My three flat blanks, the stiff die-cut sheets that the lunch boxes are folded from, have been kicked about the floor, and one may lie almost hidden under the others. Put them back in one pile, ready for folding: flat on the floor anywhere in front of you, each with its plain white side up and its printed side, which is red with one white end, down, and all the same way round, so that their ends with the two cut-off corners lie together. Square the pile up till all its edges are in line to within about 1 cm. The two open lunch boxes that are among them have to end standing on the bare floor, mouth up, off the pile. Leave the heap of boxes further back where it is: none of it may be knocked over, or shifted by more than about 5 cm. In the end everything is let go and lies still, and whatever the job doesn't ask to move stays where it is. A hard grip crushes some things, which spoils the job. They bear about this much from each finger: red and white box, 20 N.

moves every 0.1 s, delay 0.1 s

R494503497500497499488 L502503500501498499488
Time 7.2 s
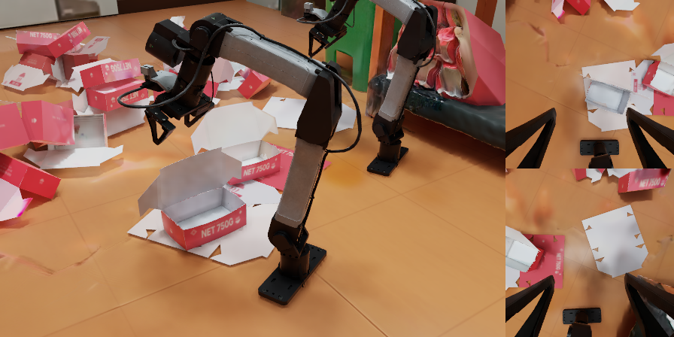C529 R551611645461588526555499584098 L456613496463589525554499584098

R488507493500495499488 L503506501501496497488
R478513487501490498481 L506511502502491494481
R471519483501487497487 L509514502503488492488
R468520483502486496493 L511516502503486491494
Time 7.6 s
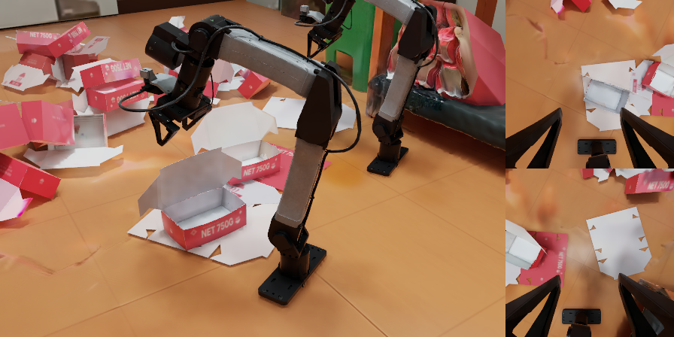C529 R546614641460589522546499589074 L457616496466591524550496586076

R468519482502486497488 L511516501503485492487
R468519481503486497488 L512514501503484492487
R468519478503486497493 L512514501503483492493
R476514485503490498500 L509509500503486495500
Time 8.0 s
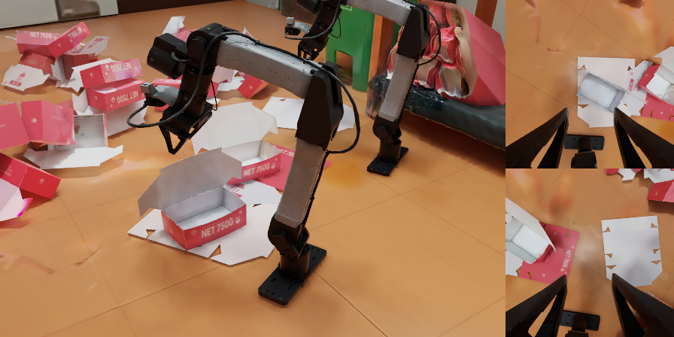C529 R536620633460590516530497595063 L460621498472593523538489592063

R477515484503490498487 L509510500502486495487
R477516481503489498488 L510511499502485494487
R473519474504486497494 L511513500501484493493
R478516480503489498500 L509510499501486494500
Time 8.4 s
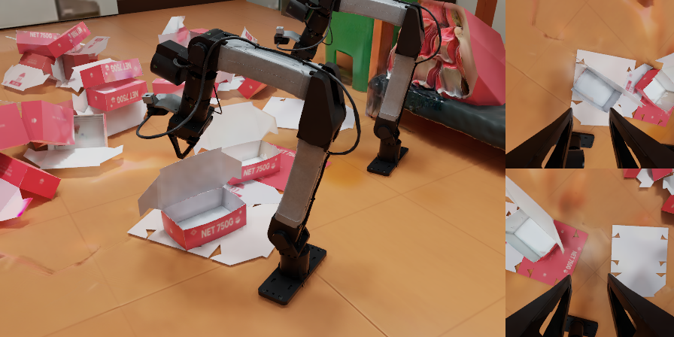C529 R528625625461591512517494598051 L462625498476595521525485596051

R480515479503490498500 L509511499501486494500
R480515477503489498500 L510512498500485494500
R477518470504487498500 L512515498500483493500
R482516476503489498500 L510510498500486495500
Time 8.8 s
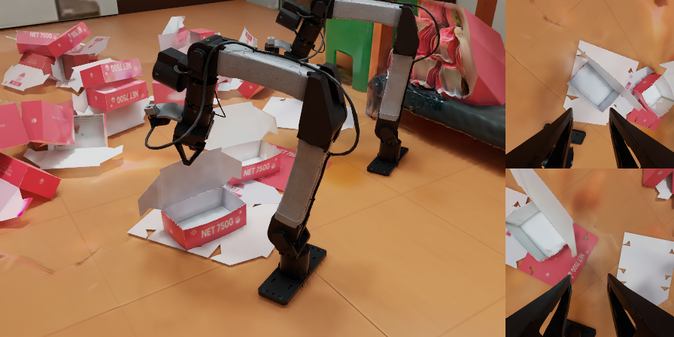C529 R522629616461592509504492600051 L465630499480596519512483598051

R484516476503490498500 L510510497499485495500
R484515474504489499500 L510511497499485495500
R482518468504487498500 L512514497499483493500
R486516474503490498500 L510511496499486495500
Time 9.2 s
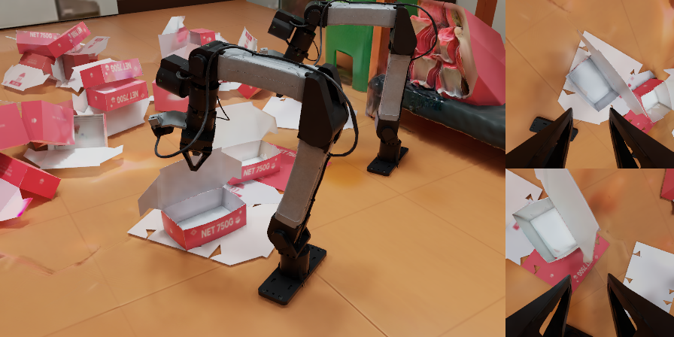C529 R517633606462592507491489599051 L467634499484597517498482598051

R487515474503490498500 L510510496498486495500
R488515472504490499500 L511511496498485495500
R487518464504487498500 L513514496497483494500
R490516471504490498500 L511511495497486495500
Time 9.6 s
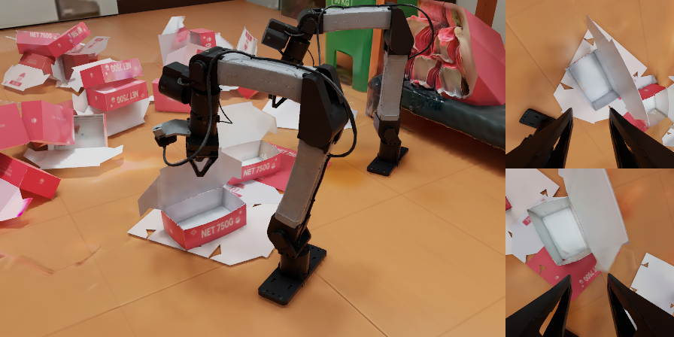C529 R513637596462593504479487597051 L470637500487598515485483597051

R491516473504490498500 L511511495497485495500
R493516471504490499500 L511511494497484495500
R493518463504488499500 L513514494496483494500
R494516471504490498500 L511510494496486495500
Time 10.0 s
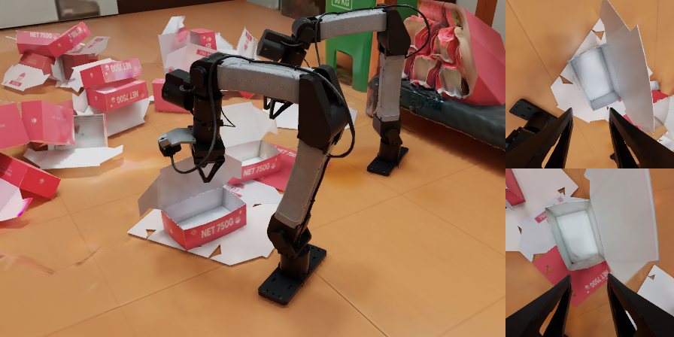C529 R511642585463593502467485593051 L472641500491599512471486595051

R495516472504491499500 L511511494496485495500
R496516470504490499500 L512513494495483495500
R496517466504489500500 L514515493495482494500
R498515473504491499500 L511511493495486495500
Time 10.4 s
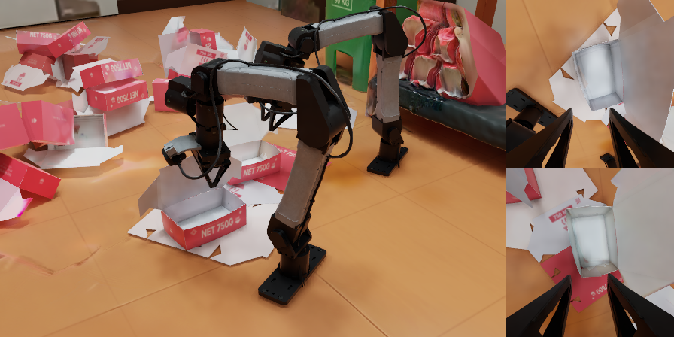C529 R510646574464593500456483588051 L475645500494599510458489590051

R498519483503494499500 L510513492495487496500
R498520490503496499500 L509515493495488496500
R499522491503496499500 L510518493495489496500
R499520490503497500500 L509514493495490497500
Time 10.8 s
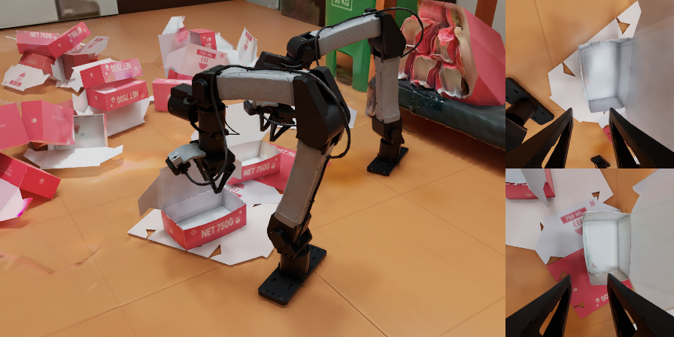C529 R509651569465594500451482585051 L476649500497600508448492585051

R499516493502497500500 L507513494496493498500
R498512497 L505511494496495498500
R498510500 L504511493496496499500
R499511501 L504510493496497499500
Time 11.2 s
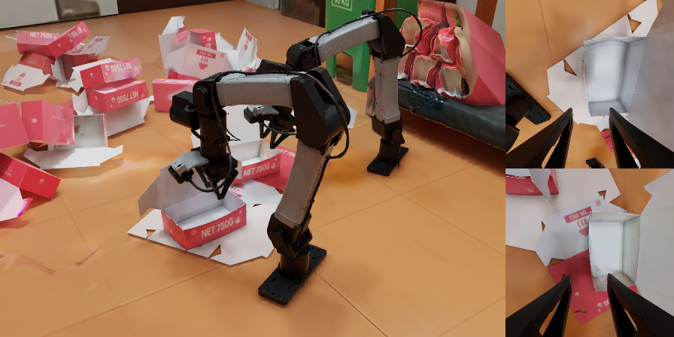C529 R509654567464593500450481584051 L477653500497600507444493583051

R500511501 L505511493496498499500
R500511501 L505510493496498499500
R500509501 L505507494496498499500
R501508502 L504505494497498499500
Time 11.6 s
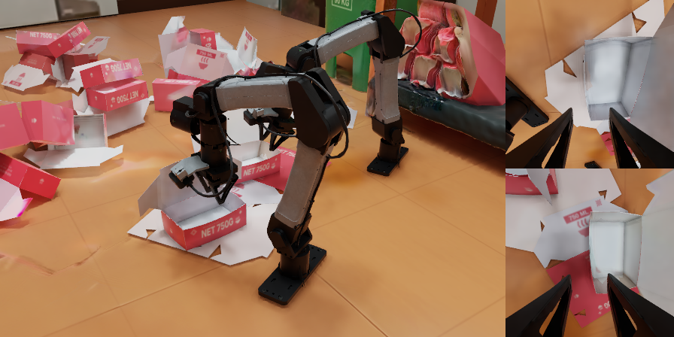C529 R509655567464593499450481584051 L477656500497600506443493582051

R501507502 L505503494497499499500
R501506502 L505503493496499498500
R501506502 L506502492496499498500
R501506502 L506502492496499498500
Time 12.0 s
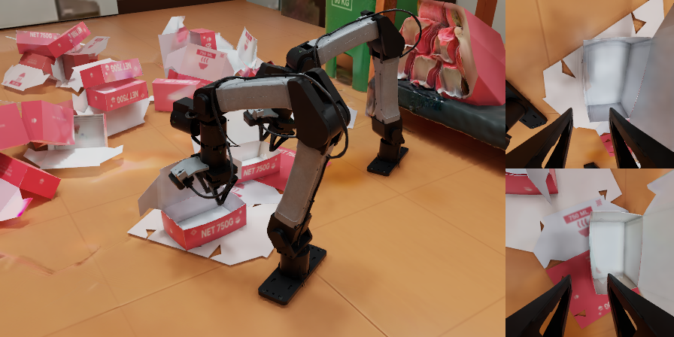C529 R509655567464593500450481584051 L476656500497600507443493582051

R501506502 L506502493496499498500
R501504501 L506502494497499498500
L505501495
L504500497
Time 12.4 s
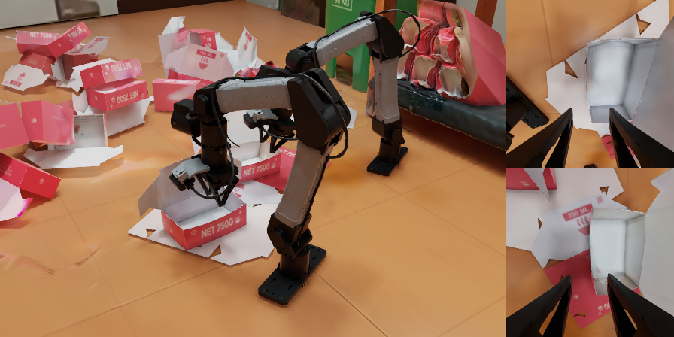C529 R509657567465594501449480584051 L477657498498600504442495581051

L502499498
hold
hold
hold
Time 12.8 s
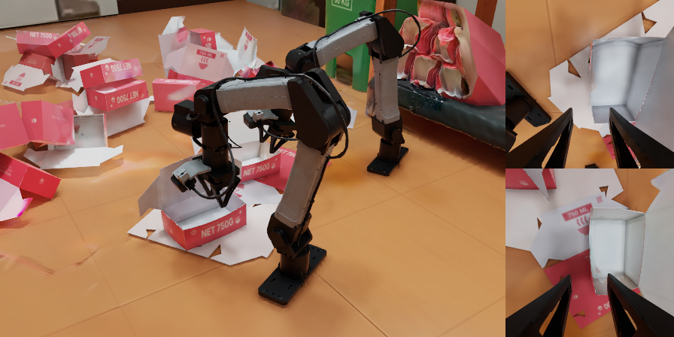C529 R509657567465594501449480584051 L478657498499600503442496581051

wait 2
R498504500 L499505501
R496509500 L499510501
R492521501500500500489 L499523501500500500489
R489528501500500500489 L497529502501500501489
R489524501500500500494 L495525504502500502494
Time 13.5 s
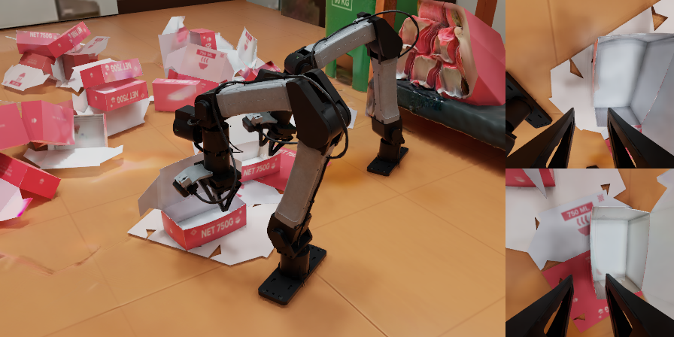C529 R508662567466594501448480583040 L480662496501600502442499581041

R487519500 L492522506502500503500
R487514501498501503500 L490520507502500503500
R488514501498501503500 L492521506502500503500
R491514501 L493519505
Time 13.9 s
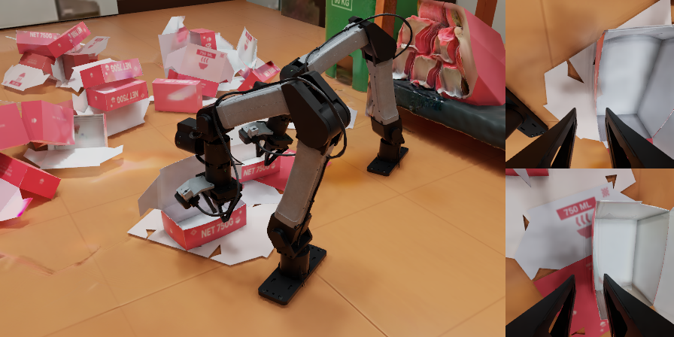C529 R506669567466594501448480583040 L480668497500600502442498581041

R491510500 L493515506
R492508500 L492512506
R493507501 L493512505
R494508501 L495512504
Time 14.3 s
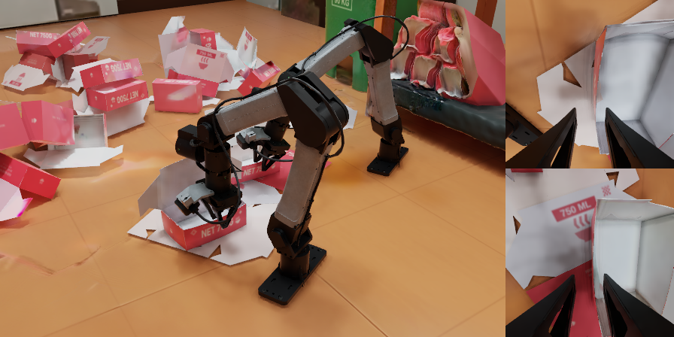C529 R504672567465594501449480583040 L479672497499600503442497581041

R495509502 L496513504
R495508501 L495511504
R497506501 L495509504
R498503501 L496506503
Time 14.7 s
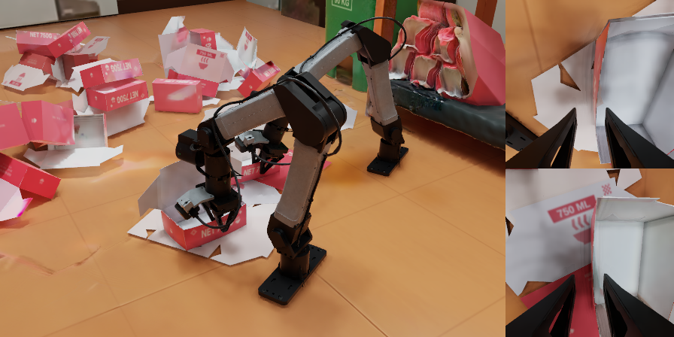C529 R503674567465594501449480583040 L479674497499600503442497581041

R498501501 L497504503
R499501501 L497504502
R499501501 L497503502
L497503502
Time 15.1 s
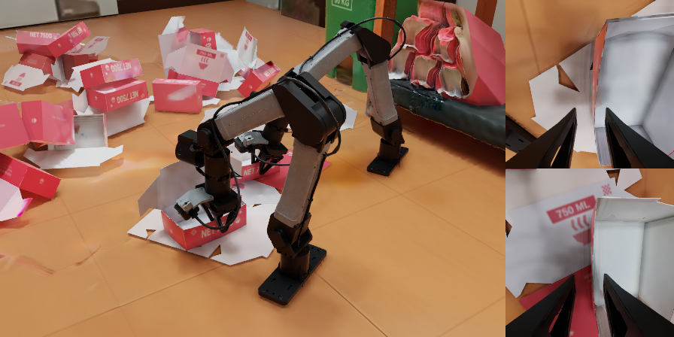C529 R502674567464593501449479584040 L478675498498600504442496581041

L498503502
L499503501
hold
hold
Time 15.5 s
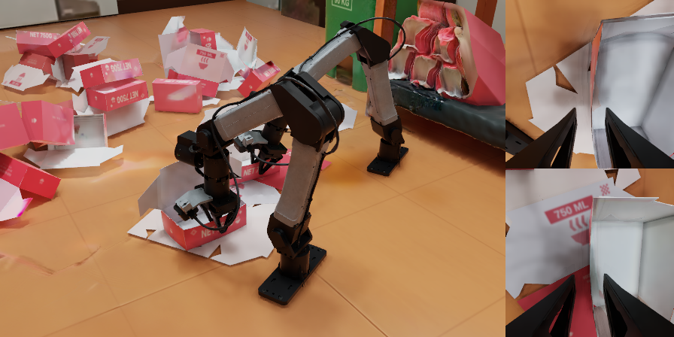C529 R502674567464593501449480584040 L478676498498600504442496581041

hold
hold
R500500501500500500465 L500500500500500499465
R500500501501500500465 L500500500500500499465
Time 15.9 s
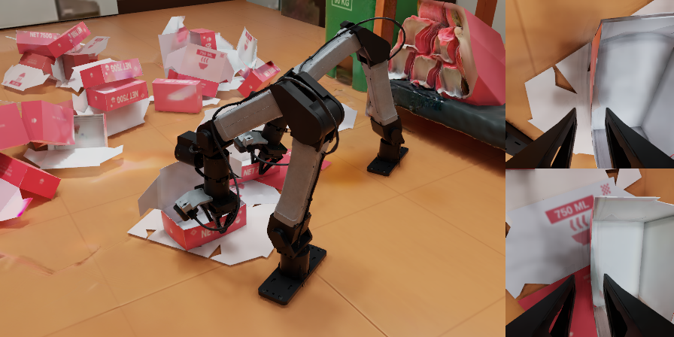C529 R502674567464593501449480584021 L478676498498600504442496581022

R500500500501500500485 L500499500500501499485
hold
hold
hold
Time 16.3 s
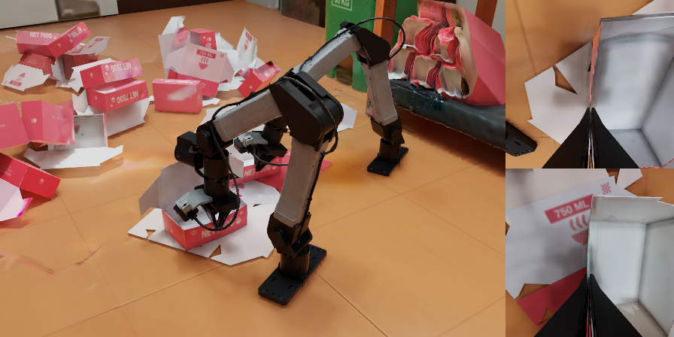C529 R502675567465594501449480584003 L478676498498600503442496581003

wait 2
R500495501 L500494501
R500491501 L500490501
R499479501 L500480501
R499468501 L500471501
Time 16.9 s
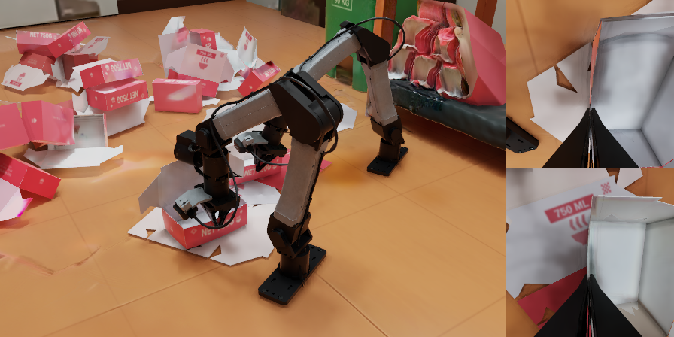C529 R503674567466594501449480584003 L478674498499600503442497582003

R498465500 L501470501
R499466500 L502474499
R501474501 L505484498
R501478501 L505492497
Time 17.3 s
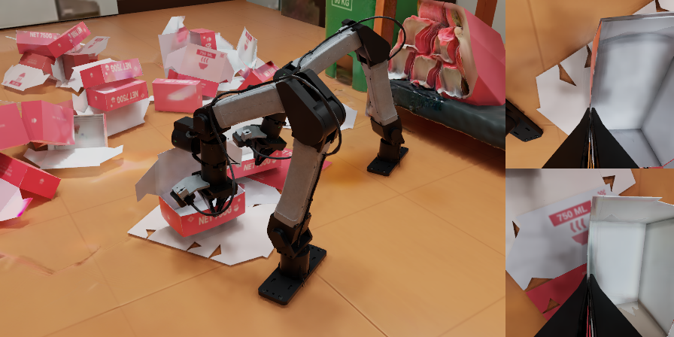C529 R502669567468595502448481584003 L477666499499600503443497582003

R499479501499500503500 L503495499
R497479500499500504500 L501495500
R496479500498500505500 L500495501
R496479499498500505500 L500495501
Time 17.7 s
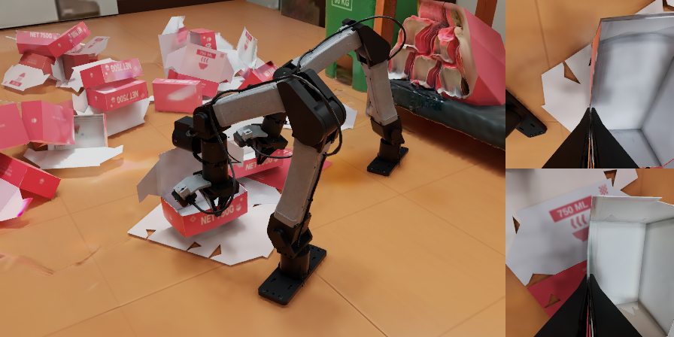C529 R503669568469595502448481583003 L478666498500600502443498582003

R496482499498500505500 L499496502
R497488499499500503500 L499497502
R498496499 L499499501
hold
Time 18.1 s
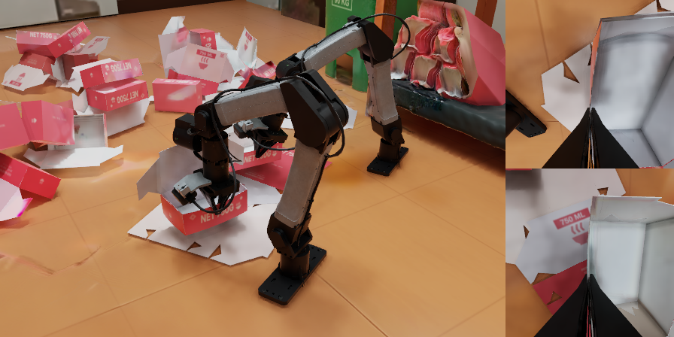C529 R502663567464593500449480584003 L478665498499600503443497582003

R500503500
R501504500
R501503500
R501503500
R500503501
R500503500
R500503500
R501503500
R500503500
R505503496500497499500 L494500500500497501500
R510503493500495499500 L489500500500494501500
R522503484500489499500 L476500498500488501500
R533503476500483499500 L464501497500483500500
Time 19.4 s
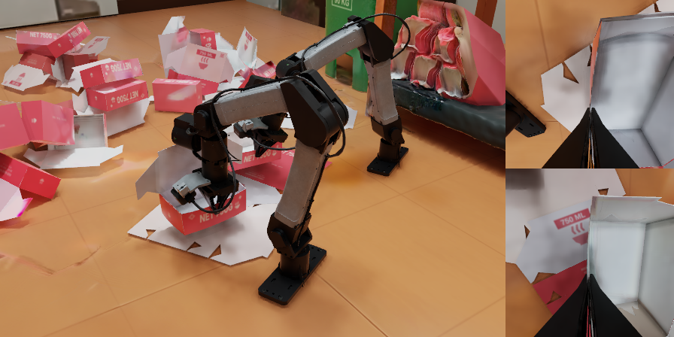C529 R504665567466594501447480582003 L476664498498600504440496580003

R530497476499483501500 L467503497499483500500
R529491475498482503500 L465504495499482500500
R529490475497481504500 L463504493499481500500
R528494478497483503500 L464503492499482500500
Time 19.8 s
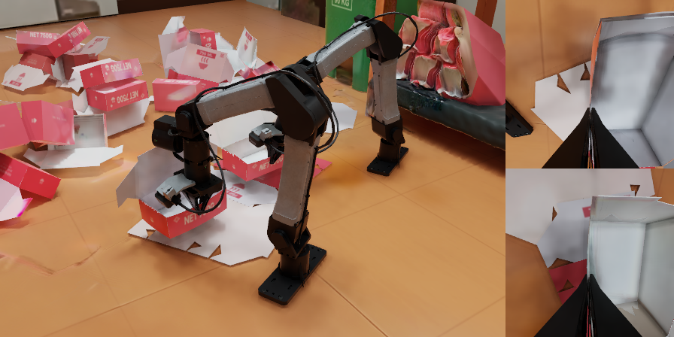C529 R514665560467594496432480571003 L464664496498600503427496568003

R531495477497481502500 L463504489499481500500
R532495478497480502500 L463504486499480500500
R530496480498482502500 L466504486499481500500
R532495480497481502500 L465505482499481500500
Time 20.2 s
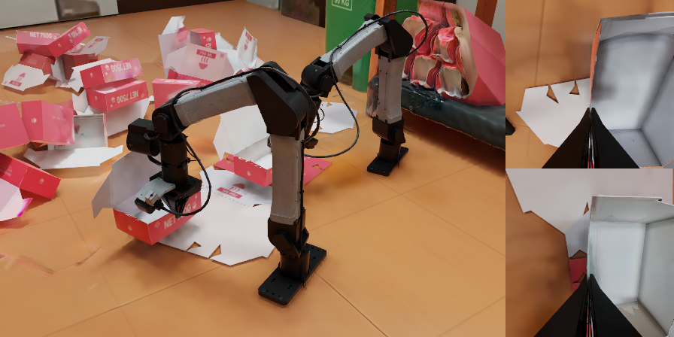C529 R525665553469595489420480557003 L452664492497600504415496553003

R532496482497481502500 L466505480499480499500
R531496484497482502500 L467505480499481499500
R531496484497481501500 L468506477499481499500
R531496484497480501500 L470507475498481498500
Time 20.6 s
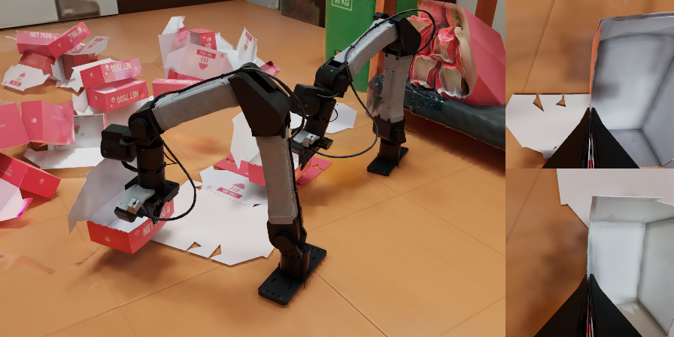C529 R534664549471594483411480542003 L441664486495600504407494536003

R531498485498481501500 L471507475498481497500
R533499487498480501500 L472507472498481497500
R533499488498480500500 L474508469498480496500
R532499489497481500500 L476508467498481496500
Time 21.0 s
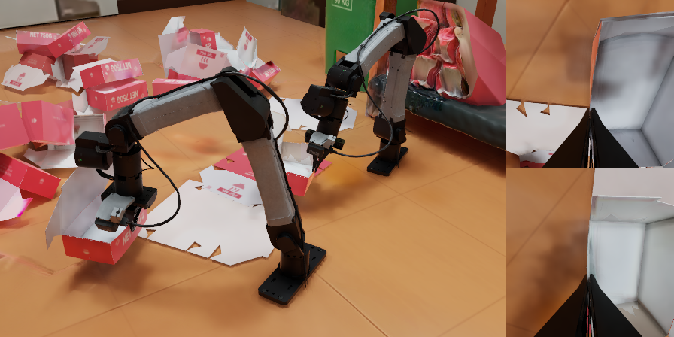C529 R543664545474594478405480524003 L429664478493600503402493519003

R533498490497481500500 L477509465498480496500
R535499491498480499500 L480510464499481495500
R533500492498480499500 L482510465499482495500
R537500492499478499500 L486517469499484495500
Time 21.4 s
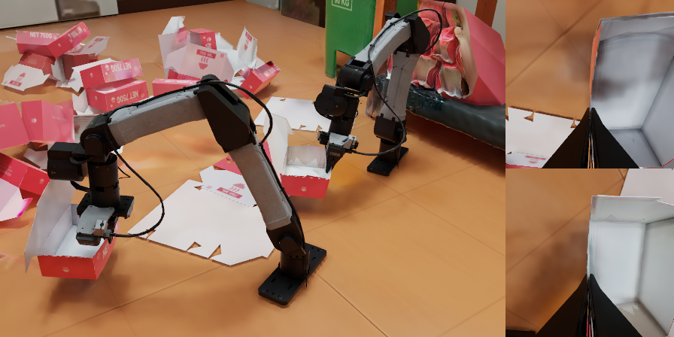C529 R551663542478594472402479506003 L420664466492600502400492500003

R541502493499475498500 L490525475499486495500
R545501493499473498500 L497533486499491495500
R545501493499472498500 L498536493498494496500
R545502494499471498500 L499531497498496497500
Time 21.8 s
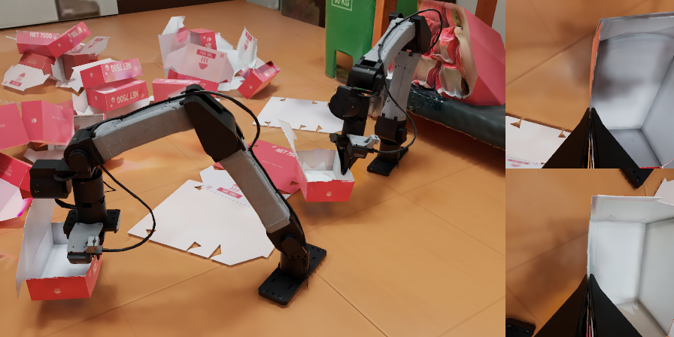C529 R562663539485594468404479482003 L417669461494600502401495490003

R544502495499471498500 L501527498498497497500
R543503497499471497500 L501522498498498497528
R542502498500471497500 L502519498498498497528
R541502498500471497500 L503517498498498497515
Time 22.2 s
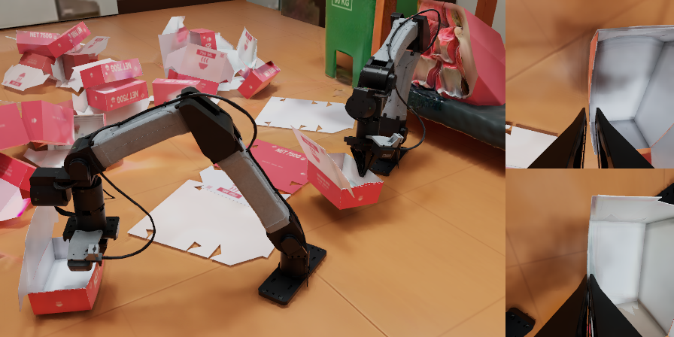C529 R574663536495594465413479456003 L416672461493600502401494489030

R542502499500471497500 L505517498498498496500
R541502500499471497500 L506517498498498496500
R541502500499471497500 L506516498498498496500
R541502501500471497500 L505514499499498496500
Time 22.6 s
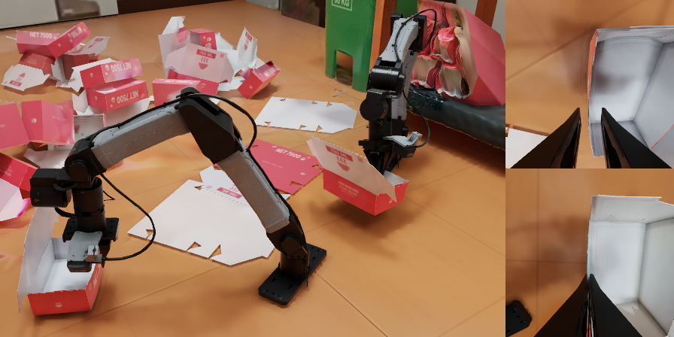C529 R584663534505594466429479433003 L416674460494600501401494489030

R541502502500471497500 L503509499499499497500
R540502503500471497500 L501503500
R539502502500471497500
R538502503500471497500
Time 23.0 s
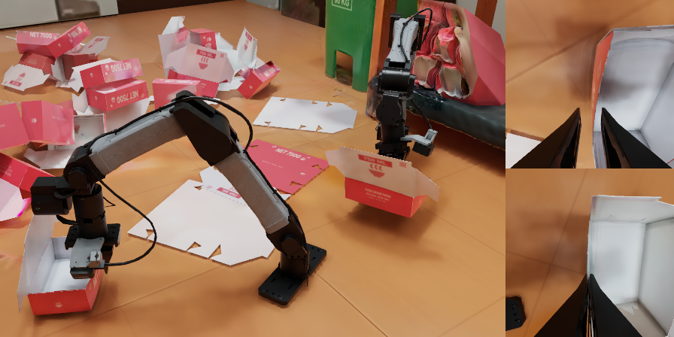C529 R595664534514594468451479415003 L417677460497600500401497487030

R538502503501472496500
R533505503501475496500
R529508502500478496500
R520512502500485497500
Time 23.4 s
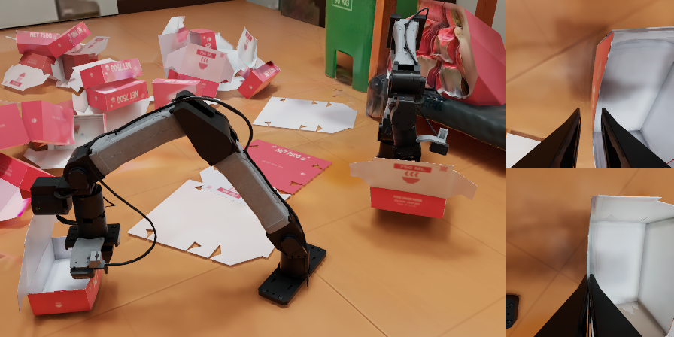C529 R604666534522594475475481405003 L417677460497600500401497487030

R514515502499491497500
R510517503500495497500
R508516504500497496500
R508512502500497496500
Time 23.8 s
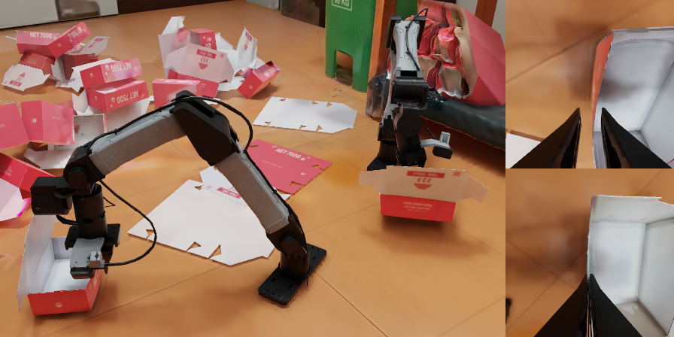C529 R606669534523594476481480404003 L417677460497600500401497487030

R508511502500498496500
R507512503500498496500
R508513504501498496500
R507511505501498496500
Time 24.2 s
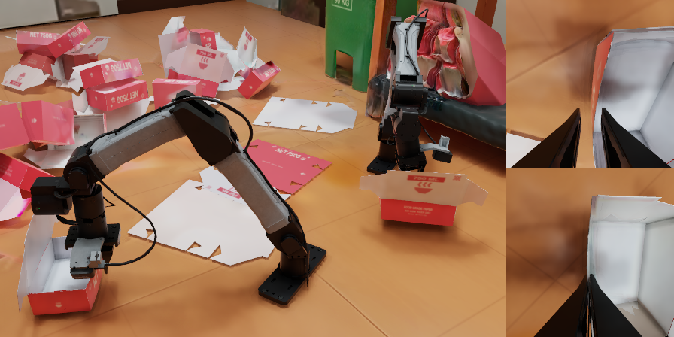C529 R606672534524594475481480404003 L417677460497600500401497487030

R507508504501499496527
R507506504500499496527
R507505505501499496515
R507505506502499496500
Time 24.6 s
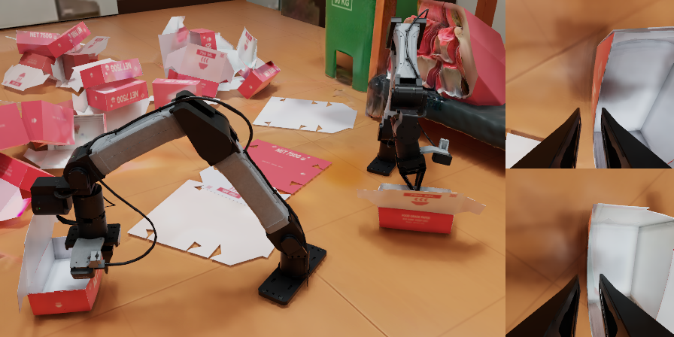C529 R606673533524594475482479404029 L417677460497600500401497487030

R507505506502499496500
R507505507502499496500
R506504506502499497500
R505502504
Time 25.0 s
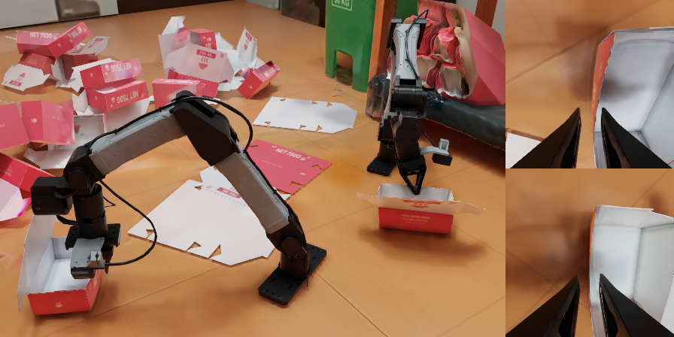C529 R607674534526594476482480404029 L417677460497600500401497487030

R503501502
R502501502
R501501502
hold
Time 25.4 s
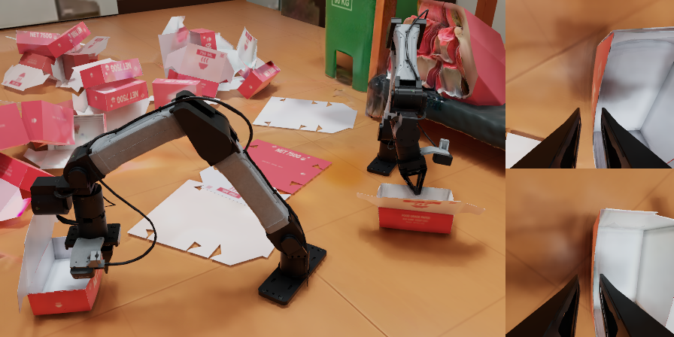C529 R607674534527593476482480404029 L417677460497600500401497487030

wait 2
R499495502 L500494500
R497489502 L500489500
R494474504 L501474500
R490459505 L503462501
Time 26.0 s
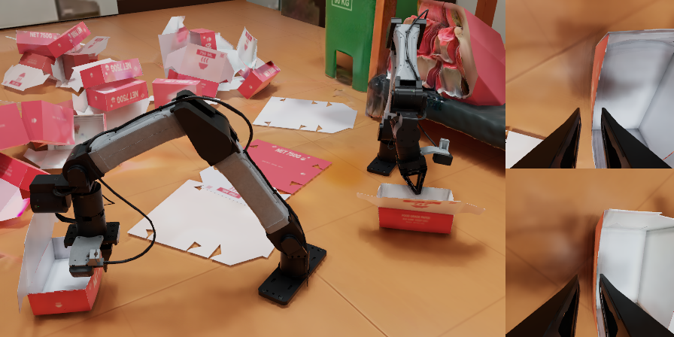C529 R608673536527594479483483403029 L417674460497600500401497487030

R486449504497501501492 L506459507500504500515
R485449508498503500492 L511461513500508499515
R480464511502508500484 L517473525499515498520
R475477511504513499488 L519484535499521498512
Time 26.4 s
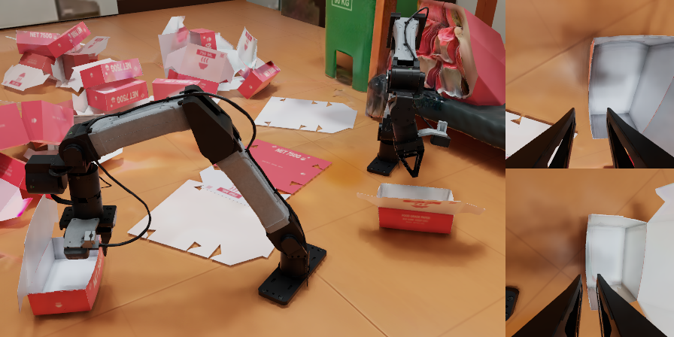C529 R602659535526593474479479405017 L417663462496600500400496492050

R467489508504519499483 L521492540499525499510
R462495504503522499489 L522498539498527499505
R458498500503525500500 L521500536498527499500
R456499497503526500500 L517499535498527500500
